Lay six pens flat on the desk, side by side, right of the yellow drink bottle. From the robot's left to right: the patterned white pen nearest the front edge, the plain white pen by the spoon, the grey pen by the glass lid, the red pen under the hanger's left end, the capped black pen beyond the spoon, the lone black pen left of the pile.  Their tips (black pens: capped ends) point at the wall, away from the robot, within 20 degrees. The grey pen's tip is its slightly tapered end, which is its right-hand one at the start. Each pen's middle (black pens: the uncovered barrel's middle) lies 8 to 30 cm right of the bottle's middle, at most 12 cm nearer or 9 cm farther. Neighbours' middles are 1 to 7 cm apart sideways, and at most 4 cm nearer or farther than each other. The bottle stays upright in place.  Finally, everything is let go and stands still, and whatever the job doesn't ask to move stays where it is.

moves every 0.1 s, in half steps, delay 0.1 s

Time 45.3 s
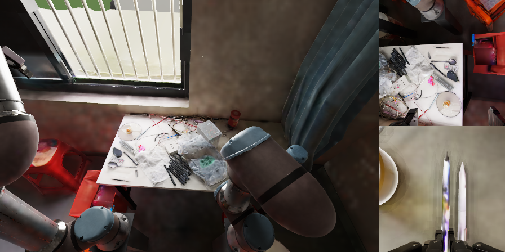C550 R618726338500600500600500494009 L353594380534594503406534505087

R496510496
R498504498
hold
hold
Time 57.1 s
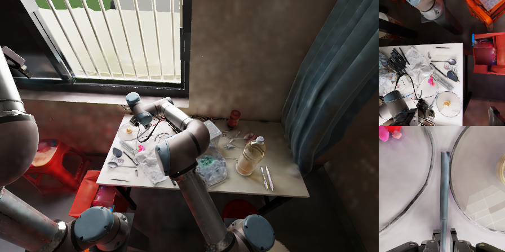C550 R433731437508599512418500557012 L353594380534594503406534505087

R504504498500500500491
R502504498500500500491
R502504498500500500491
R504504498
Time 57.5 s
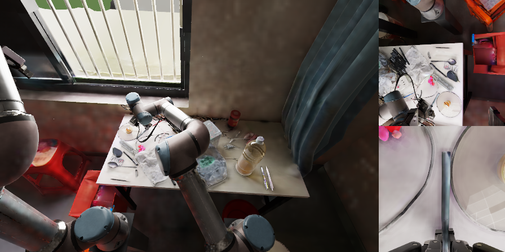C550 R433731437508599512418500557009 L353594380534594503406534505087

R504504498
R504504498
R504504498
R504486496
R506466494
R516436488
R524406482
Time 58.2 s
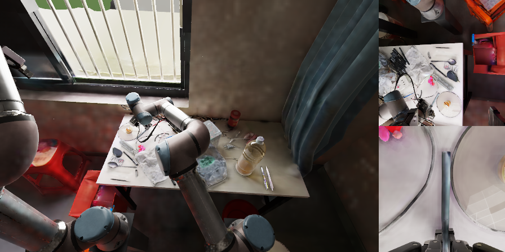C550 R433730437508599512418500557009 L353594380534594503406534505087

R541382467
R557368455
R573366441
R585366431
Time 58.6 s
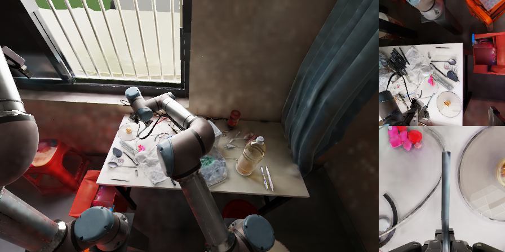C550 R437718434508599512418500557009 L353594380534594503406534505087

R589380429
R589392427
R579412435
R569430443
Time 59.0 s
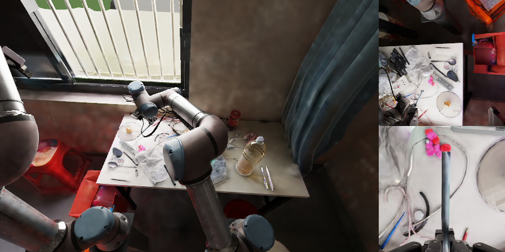C550 R446703426508599512418500557009 L353594380534594503406534505087

R549452461
R532470475
R520482486
R512490494
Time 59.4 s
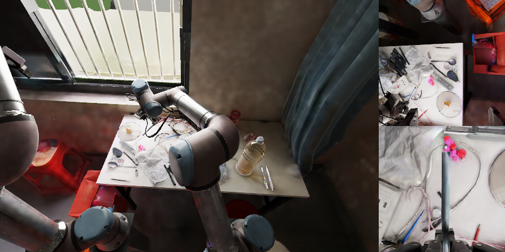C550 R453697420508599511418500557009 L353594380534594503406534505087

R506494496
R504494498
R504496498
R504496500
R504496500
R504496500
R504496500
R502496498
R502496498
hold
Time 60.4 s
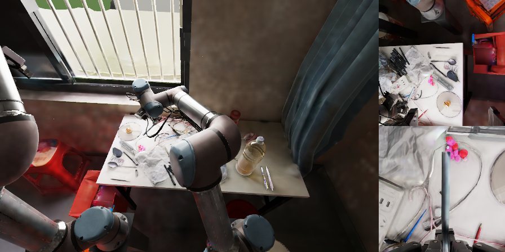C550 R454696420508599512418500557009 L353594380534594503406534505087

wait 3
R508498502
R526490510
R554476521498498500491
R591460533496494500491
R629442542496492500491
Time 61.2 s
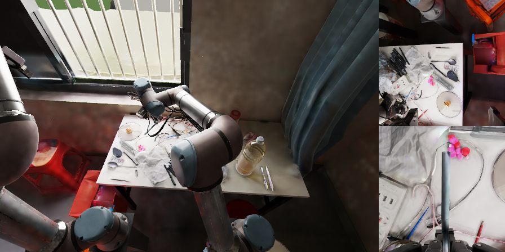C550 R457695421508599511418500557009 L353594380534594503406534505087

R669426547496488500491
R705412549496486500491
R739400544494484500491
R693420531496488500491
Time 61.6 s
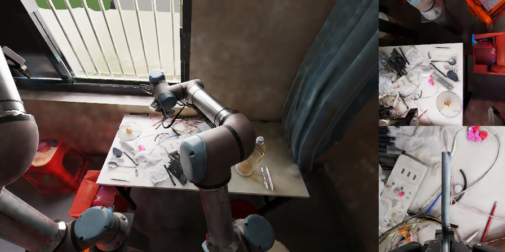C550 R475686426507599510415501553009 L353594380534594503406534505087

R712414521496486500491
R734408508496484502492
R690426503496486502492
R720416488496484502492
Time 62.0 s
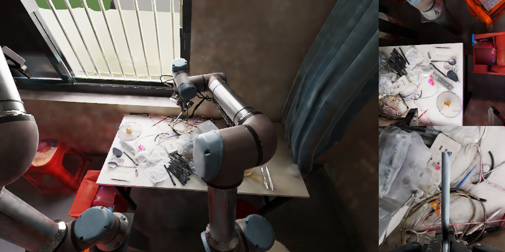C550 R501675429507599508412502548009 L353594380534594503406534505087

R744408470496482502492
R698426473498486502492
R723418452498484502492
R737414430498482504492
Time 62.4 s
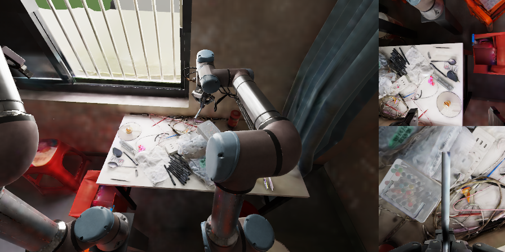C550 R528665427505600507409502542009 L353594380534594503406534505087

R691432439500486502492
R709426417500482502492
R714424395500480502492
R671440411500484502492
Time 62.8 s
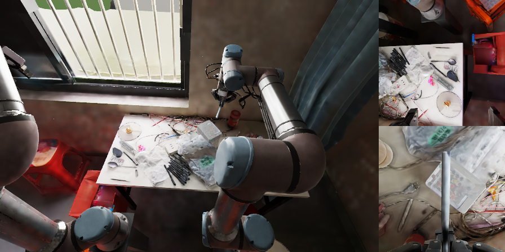C550 R554656420504600507407501536009 L353594380534594503406534505087

R678436389502482502492
R678438371502480502492
R684436347504478502492
R679438329504478502492
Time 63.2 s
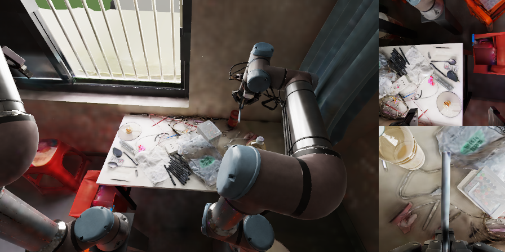C550 R576648406502600508404500529009 L353594380534594503406534505087

R663442319504478502492
R641450320504478500492
R617458324506478500492
R595468334506478498492
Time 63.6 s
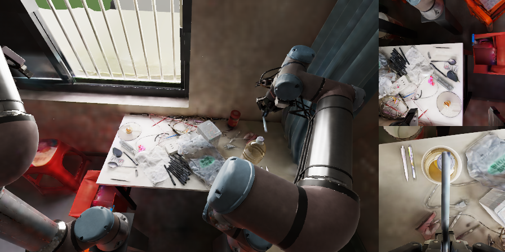C550 R597640386501600510402499520009 L353594380534594503406534505087

R576476349506480498492
R558482365506482498492
R542486383504486498492
R530490403504488498492
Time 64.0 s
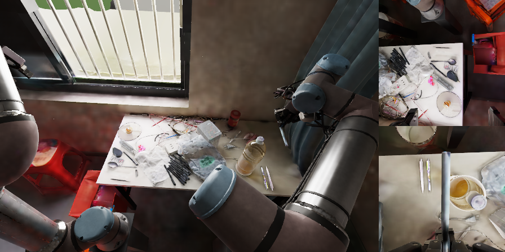C550 R607637367500599512401499511009 L353594380534594503406534505087

R521494424502490498492
R515498448502492498492
R509500468
R506500482
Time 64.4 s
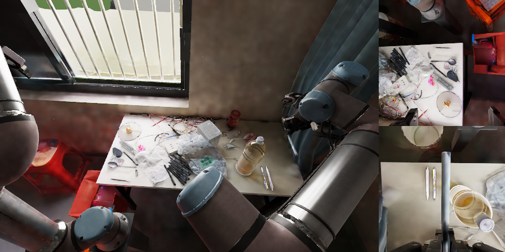C550 R610636357501599514400500507009 L353594380534594503406534505087

R504500492
R502500496
hold
hold
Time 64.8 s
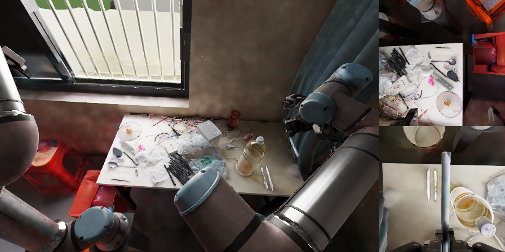C550 R610636355501599514400500506009 L353594380534594503406534505087

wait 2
R506506504
R518526512
R540554521
R565592533
R585630541
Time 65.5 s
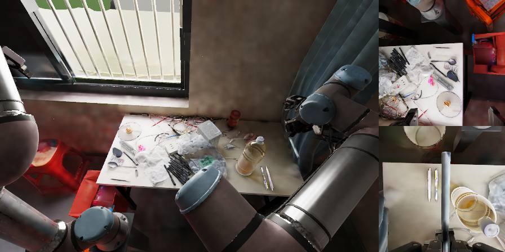C550 R612639356501599514400500506009 L353594380534594503406534505087

R599666544
R605700542
R605728536
R596748524
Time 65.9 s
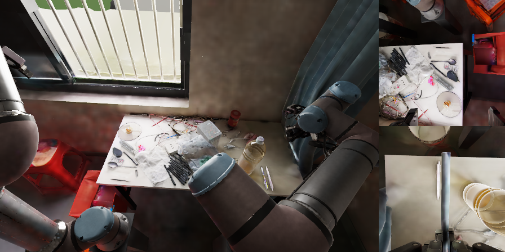C550 R623657361501599514400500506009 L353594380534594503406534505087

R568694515
R556700503
R540704491
R530716480
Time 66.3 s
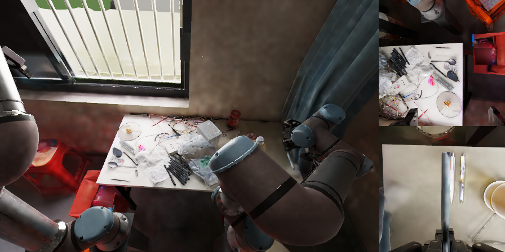C550 R633683363501599514400500506008 L353594380534594503406534505087

R516720470
R501710462
R489688458
R481660458
